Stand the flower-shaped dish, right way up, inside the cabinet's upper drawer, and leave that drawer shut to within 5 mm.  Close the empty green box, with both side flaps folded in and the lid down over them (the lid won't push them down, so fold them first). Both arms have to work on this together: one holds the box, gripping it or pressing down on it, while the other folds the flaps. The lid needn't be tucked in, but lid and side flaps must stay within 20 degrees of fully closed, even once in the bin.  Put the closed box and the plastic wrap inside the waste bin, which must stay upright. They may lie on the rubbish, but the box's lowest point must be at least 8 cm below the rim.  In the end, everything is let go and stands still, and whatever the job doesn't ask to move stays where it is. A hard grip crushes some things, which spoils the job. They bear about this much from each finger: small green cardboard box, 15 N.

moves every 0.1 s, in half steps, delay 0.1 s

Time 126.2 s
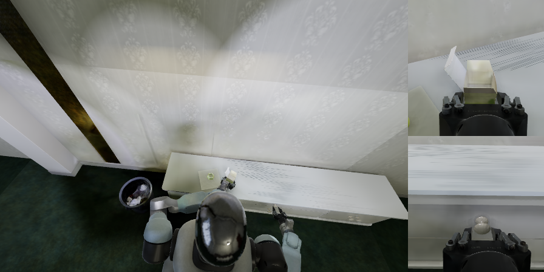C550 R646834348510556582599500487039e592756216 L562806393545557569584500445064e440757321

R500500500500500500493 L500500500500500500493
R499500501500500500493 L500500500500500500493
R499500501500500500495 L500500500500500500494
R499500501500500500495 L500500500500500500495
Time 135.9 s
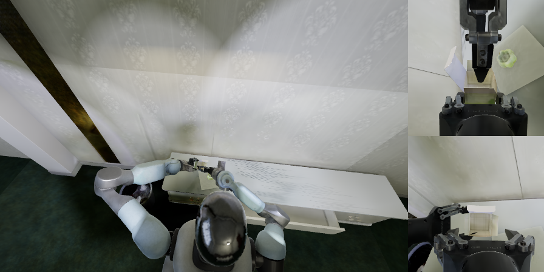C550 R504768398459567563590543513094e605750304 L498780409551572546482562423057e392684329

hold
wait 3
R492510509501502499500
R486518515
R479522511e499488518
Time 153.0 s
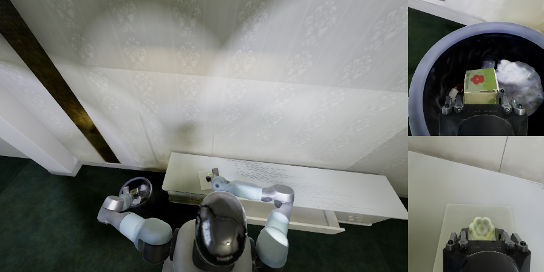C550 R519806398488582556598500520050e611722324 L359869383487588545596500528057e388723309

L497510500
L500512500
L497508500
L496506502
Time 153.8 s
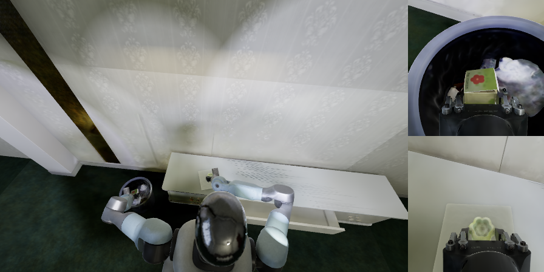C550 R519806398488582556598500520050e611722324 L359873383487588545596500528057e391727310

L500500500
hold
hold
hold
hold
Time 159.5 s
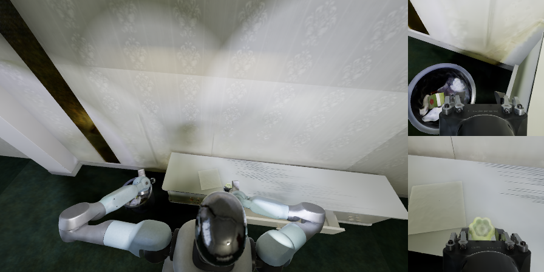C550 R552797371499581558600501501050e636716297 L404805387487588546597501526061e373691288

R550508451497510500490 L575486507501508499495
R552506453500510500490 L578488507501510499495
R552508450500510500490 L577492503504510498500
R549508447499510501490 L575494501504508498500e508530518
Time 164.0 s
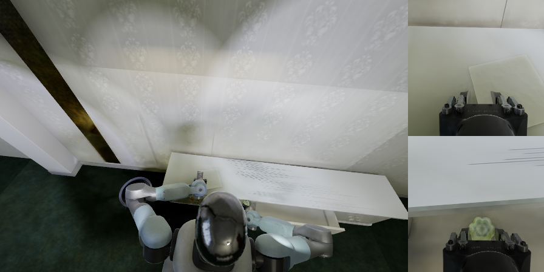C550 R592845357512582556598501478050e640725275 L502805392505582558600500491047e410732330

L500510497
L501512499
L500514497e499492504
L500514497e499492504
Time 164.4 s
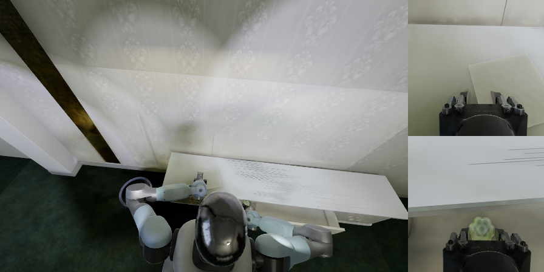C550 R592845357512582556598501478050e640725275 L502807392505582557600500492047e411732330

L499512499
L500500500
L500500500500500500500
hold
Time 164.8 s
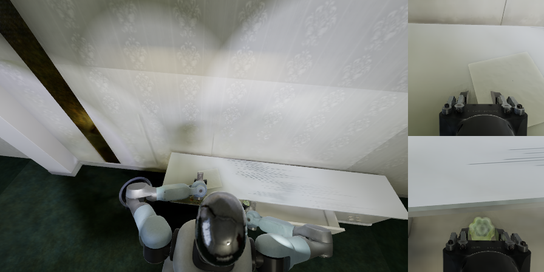C550 R592845357512582556598501478050e640725275 L502808392505581558600500491047e411731331

hold
hold
R500500500500500500517 L499502499499500501460
R500500500500500500517 L499502499497500500460
R500500500500500500514 L499502499497500500466
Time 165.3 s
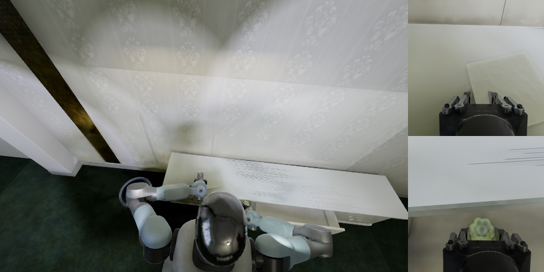C550 R592845357512582556598501478057e640725275 L503808392505582558600500491025e411731331

R500500500500500500505 L497502500499500501485
L497500500499500501492
L499500501500500500492
L500500500500500500492
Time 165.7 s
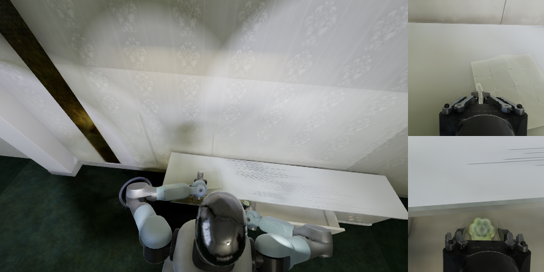C550 R592845357512582556598501478066e640725275 L502808392505582557600500491009e411731331

hold
hold
R497474483 L487472499
R492448465 L477444498
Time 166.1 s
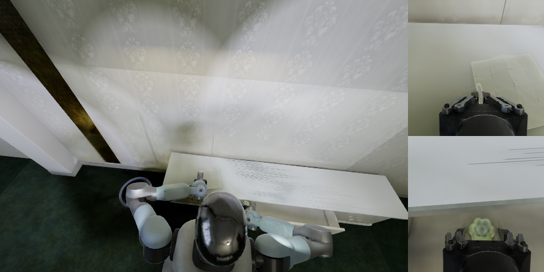C550 R592844357512582556598500478066e641724274 L502807391505582557600500491009e410731331

R487436455 L466424501506500500492
R481434455 L460422502510500498492
R483434454 L443420497514502497492
R483434454 L432416494520502496492
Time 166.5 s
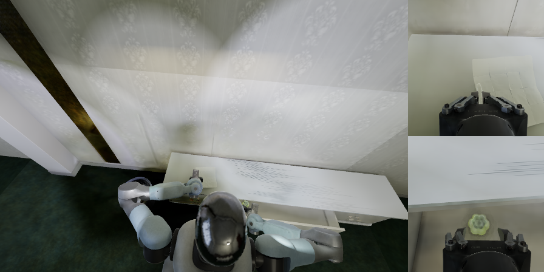C550 R591832349513582556597500478066e644716269 L493794391504580560600501492009e402724327

R488436454e515458457 L426414494520502496492
R492436452e515454454 L429416491520502496492
R502438450500498503488 L426412494521500498492
R508438453500498503488 L429416491520502496492
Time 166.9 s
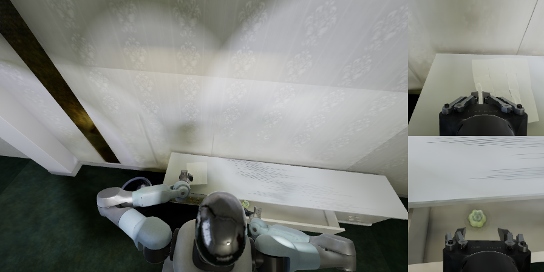C550 R590819339512582556598500478065e648708262 L476778391505571570600501492009e387713314

R509454464500500500482 L455440496514502497492
R502472474500500500487 L479468497507500498492e483484465
R502482483499500501492 L494482497e492498482
R504484487 L494488497
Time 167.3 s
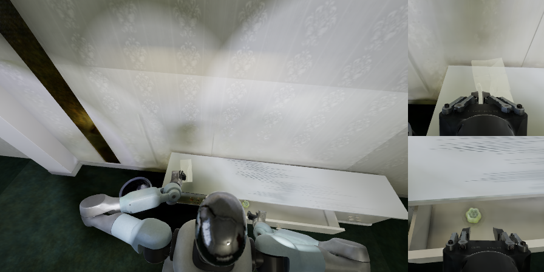C550 R592811332512582556598501478046e649698256 L467768390506565576600500492009e379704303

R501486490 L496490499503502500492
R502490491 L497490497
R502492491 L497492497
R502490491 L499492499
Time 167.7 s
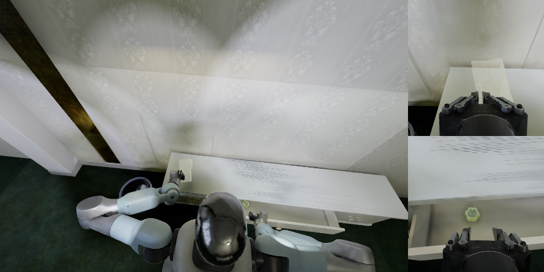C550 R593809330512582556598501478045e650694254 L465767390506564577600500492009e377703301

R500490492 L499490499503500500492
R500492494 L500490500
R498496496 L501494499
hold
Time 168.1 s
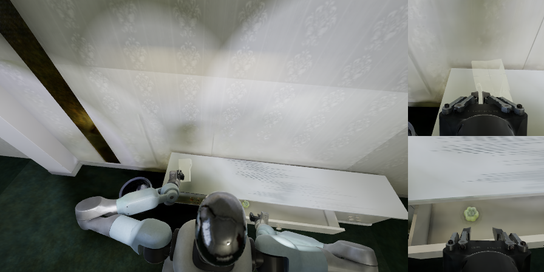C550 R594808329512582556598501478045e650692253 L465766390506563577600500492009e377702300

hold
L504498498
L504498498
hold
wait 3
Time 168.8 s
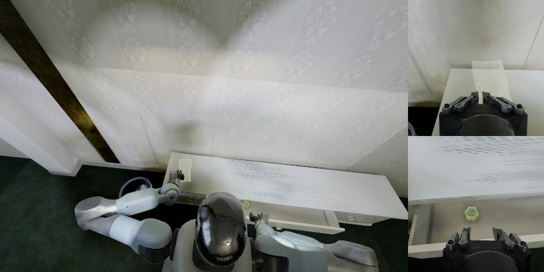C550 R594807329512582556598501478045e650692253 L465766390506563577600500492009e377702300

hold
hold
hold
hold
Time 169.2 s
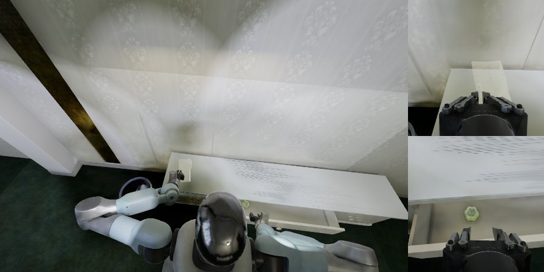C550 R594807329512582556598501478045e650692253 L465766390506563577600500492009e377702300

hold
hold
hold
hold
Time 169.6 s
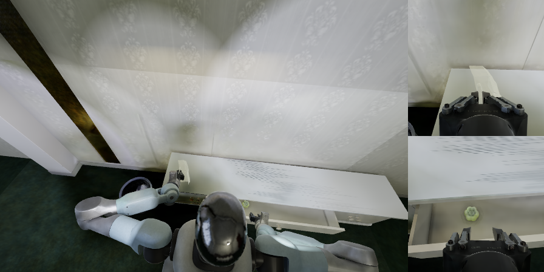C550 R594807329512582556598501478045e650692253 L465766390506563577600500492009e377702300

hold
hold
hold
hold
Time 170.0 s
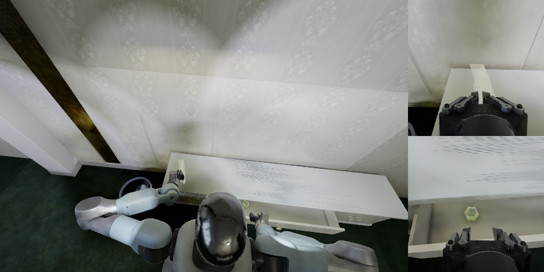C550 R594807329512582556598501478045e650692253 L465766390506563577600500492009e377702300

hold
hold
hold
hold
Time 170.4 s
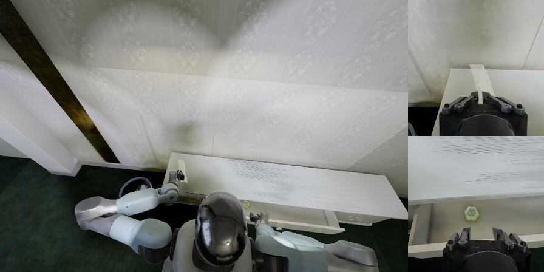C550 R594807329512582556598501478045e650692253 L465766390506563577600500492009e377702300

hold
hold
hold
hold
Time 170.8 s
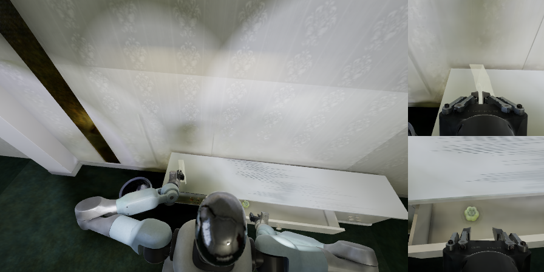C550 R594807329512582556598501478045e650692253 L465766390506563577600500492009e377702300

hold
hold
hold
hold
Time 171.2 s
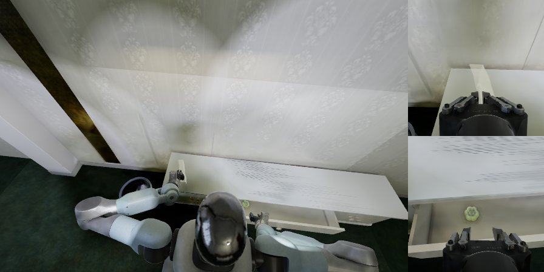C550 R594807329512582556598501478045e650691253 L465766390506563577600500492009e376701299

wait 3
R509508473500500500490 L470502500497500500492
R518514448500500500490 L442506498494500500492
R521522430499500499483 L419508499494498503492
R521522433499500499488 L419508499494498503492
R519540441501500499485 L419508499492496503492
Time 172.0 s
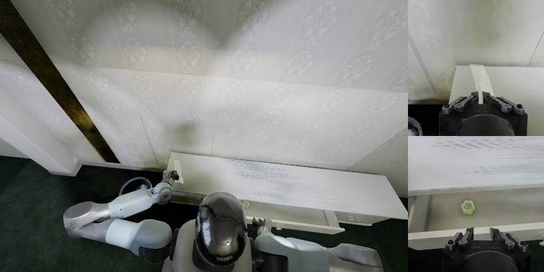C550 R596810320511581557598501479031e650689251 L455767389508566575600500490009e373694290

R517552455508500497490 L419508499492496503492
R510566471511500497492 L421504500494498503492
R509572487513500495500 L419504499494498503492
R508574500515500495495 L419506499494496503492
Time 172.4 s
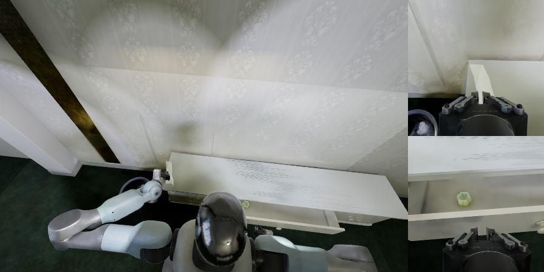C550 R598819313512576563598502479018e649696253 L441768388507570571600500491009e371685279

R508576500517500494500 L418506500494496503492
R510568510514500494500e480580492 L419508499492498503492
R511560518511500494500e478568485 L419508499492498503492
R514532538507502495500 L419504502494496503492e505460477
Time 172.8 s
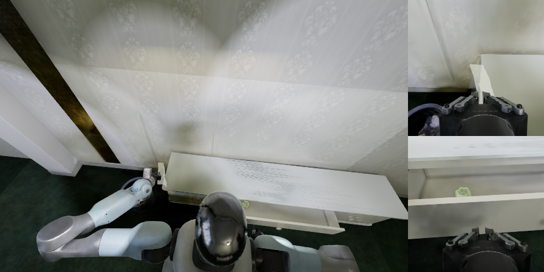C550 R598833315514568572598501480014e646712254 L426770387506574568600501491009e372678271

R515514546 L417502502494496503492e506460481
R514500562 L418508498493498502492
R510498566 L416508496494498503492
R510494580e496510499 L416510496493496505492
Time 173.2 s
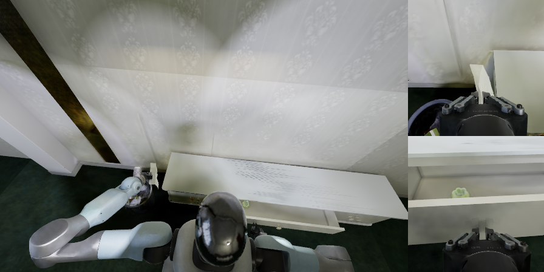C550 R600837322515568571598500479014e645716254 L412771387505576565600501491009e373671267

R512490590e494512497 L418514495492496503492
R513490586 L421518497492498503492
R513492580 L418522498492498503492
R513492583 L422530496496496502492
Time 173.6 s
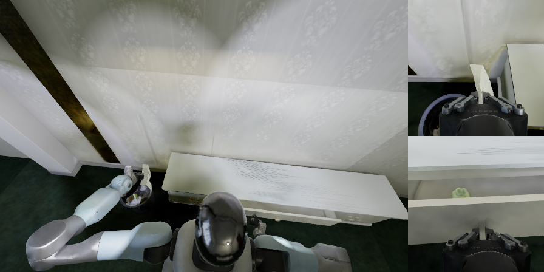C550 R602837336515568572598500479013e644718255 L398774387504580560600502491009e373669265

R513492586 L425534496499494501492e502488513
R513490586 L433544493503494500492e501490517
R513490586 L436548495506494500492
R511490556e493516502 L443558491504494498492
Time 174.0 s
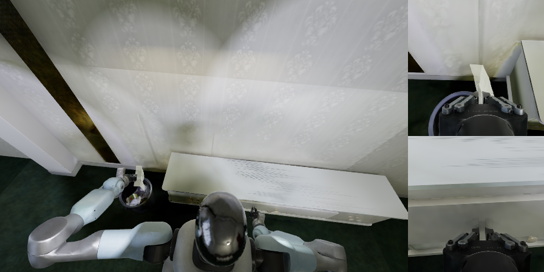C550 R603837350515568572598500479013e643720258 L385781387503579562600502494009e373668268

R508490529e495510493 L447558492506494500492
R505498507 L450562492506494500492
L453564492504494498492
L456566492504494498492
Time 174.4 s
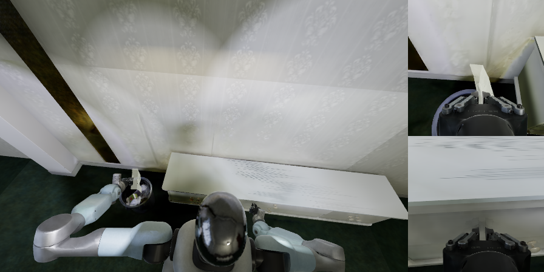C550 R605836355515567573598500479013e643722259 L376792386502575566600500497009e372672272

L459566492506494500492
L467570491
L473572491
L479572494
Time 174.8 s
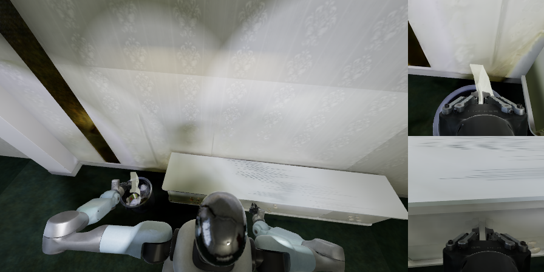C550 R605836355515567573598500479013e643722259 L370806385501573568600499499009e372680277

L483572492
L488572492
L490572493497498500492
L491574495
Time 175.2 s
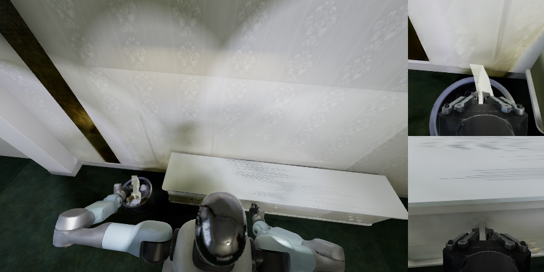C550 R605836356515567573598500479013e643722259 L369820385501573568600499500009e372689283

L488572495
L490572493
L487572493
L488542495e507538501
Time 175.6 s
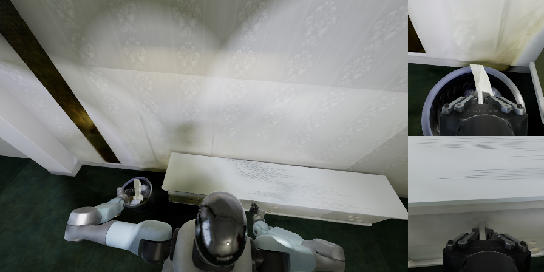C550 R605836356515567573598500479013e643722259 L369835384501573568600499500009e374700288

L488536495e506534497
L489540498
L496546496497500500492
L491524498
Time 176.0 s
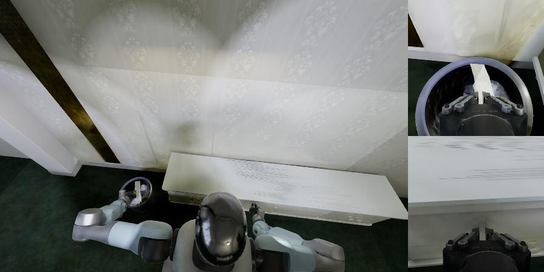C550 R605836356515567573598500479013e643722259 L369844383501574567600499500009e375708289

L489518498
L494522497
L496524496
L491518498
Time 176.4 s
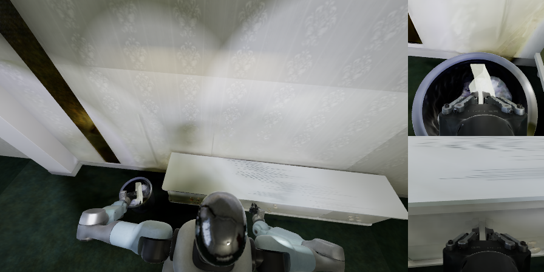C550 R605836356515567573598500479013e643722259 L368848383501574567600499500009e377712291

L491514498
L496512499
L496512499
L496512499
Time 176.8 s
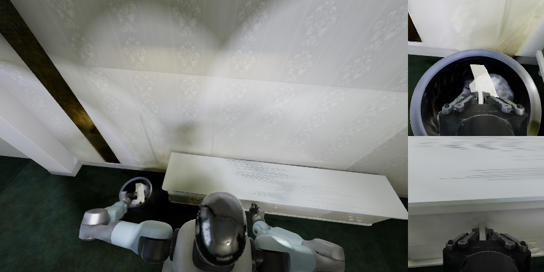C550 R605836356515567573598500479013e643722259 L368851383501574567600499500009e378715291

L494512497
L494508497
L494502497
L494500500
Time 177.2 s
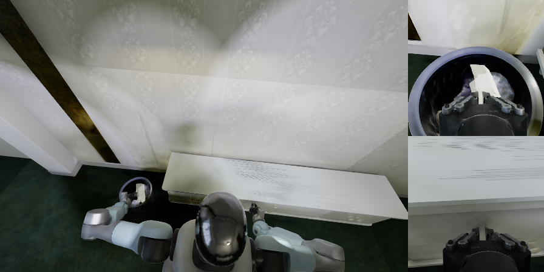C550 R605836356515567573598500479013e643722259 L368853383501574567600499500009e379717292

L494500500
L496500499
L496500499
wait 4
R500500503 L500500500500500500540
R500500508 L500500500500500500540
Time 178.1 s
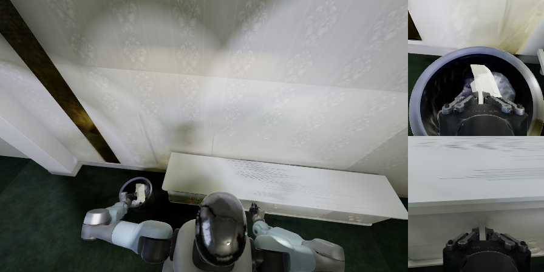C550 R605836356515567573598500479013e643722259 L367853383500574567600499500012e379717292

R500500511 L500500500500500500535
R502498513 L500500500500500500515
R503496517
R503494517
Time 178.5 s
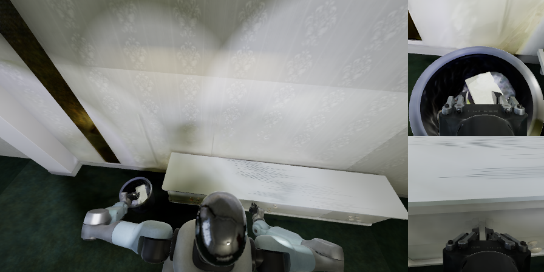C550 R604837356515567572598500479013e642723259 L367853383500574567600499500050e379717292

R502494518
R504494520
R503494517
R503494517
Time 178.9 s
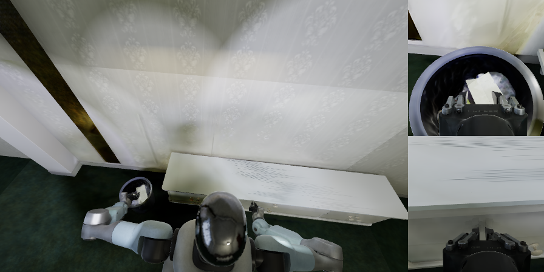C550 R605837358515567572598500479013e642723260 L367853383500574567600499500050e379717292

R504494520
R504492520
R504490523
R500500500500500500500
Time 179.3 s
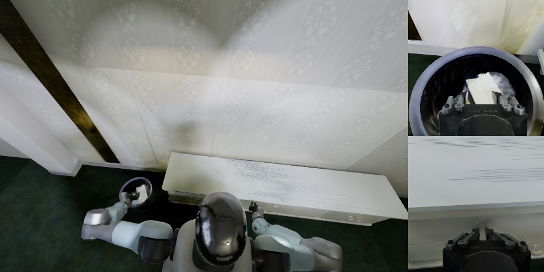C550 R605838359515568571598500479013e642723260 L367853383500574567600499500050e378716292

R500500500
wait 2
R498478479 L501470482
R496458458 L500438462
R489452444 L501428443
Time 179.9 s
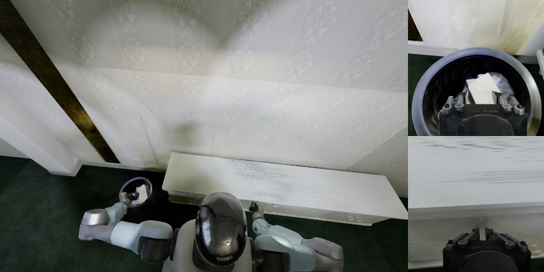C550 R605835357516568572598500479013e643722259 L367849381500574567600500501050e377712290

R484454441 L512436434
R487468455 L514452434
R490482472 L512464446
R494490483 L511476456
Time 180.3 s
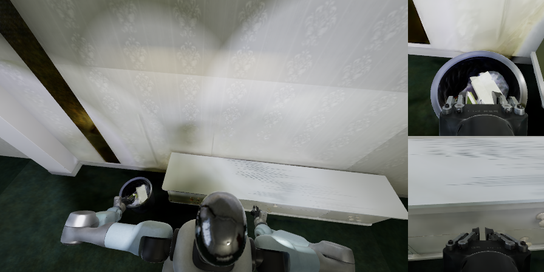C550 R603827348515568572598500479013e646713256 L366836369500574567600500500050e373697285

R497492486 L507480466
R498494487 L503484473
R500498492 L503488479
R500502494 L504490481
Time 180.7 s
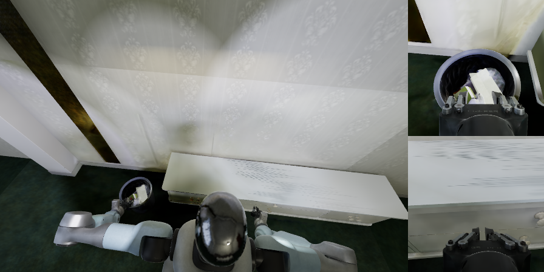C550 R603825346515568572598500479013e646712255 L367832363500574567600499500050e372691283

R500502494 L504492484
R500502494 L501492487
R500502494 L500494489
L501494490
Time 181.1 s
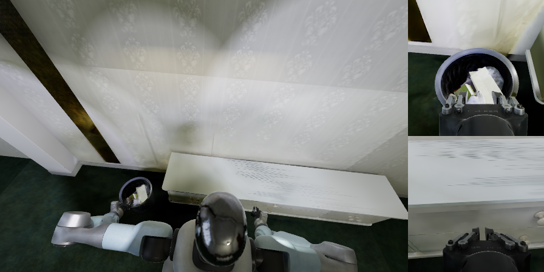C550 R603825346515568572598500479013e646712255 L367831360500574567600499500050e372688282

L502494489
L502494491
L503496494
hold
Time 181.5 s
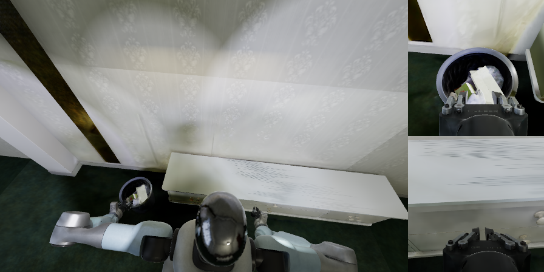C550 R603825345515568572598500479013e646712255 L367830358500574567600499500050e372687282

hold
hold
hold
hold
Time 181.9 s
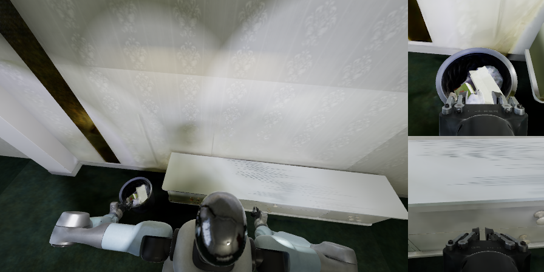C550 R603825345515568572598500479013e646712255 L367829358500574567600499500050e372687282

hold
hold
hold
hold
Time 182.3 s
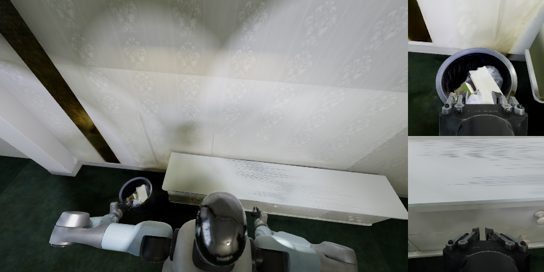C550 R603825345515568572598500479013e646712255 L367829358500574567600499500050e372686282

hold
hold
hold
hold
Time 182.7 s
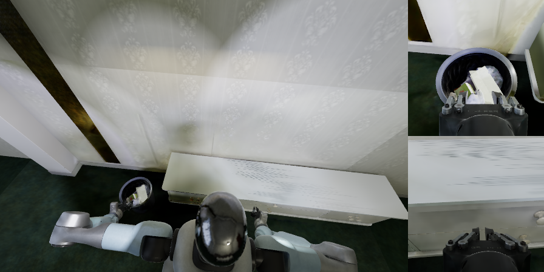C550 R603825345515568572598500479013e646712255 L367829358500574567600499500050e372686282

hold
